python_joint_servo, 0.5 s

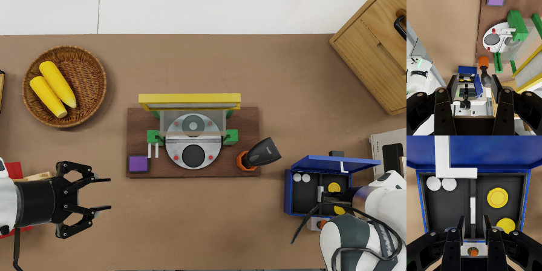R joints -50 -36 52 -148 33 120 -15, 404 -348 104, 2 3 -100, -9 -100 -3, 28. L joints 18 -25 -17 -126 -46 98 -80, 437 225 311, 3 -60 -80, 100 5 0, 53. Camera 484 11 870, 13 1 -99, -1 -100 -1
right.servo_j([-0.881, -0.620, 0.904, -2.574, 0.572, 2.095, -0.254])
right.gripper.move(0.028)
left.servo_j([0.307, -0.434, -0.302, -2.208, -0.795, 1.712, -1.398])
left.gripper.move(0.053)

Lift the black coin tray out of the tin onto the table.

right.servo_j([-0.908, -0.527, 0.985, -2.615, 0.577, 2.220, -0.240])
left.gripper.move(0.054)
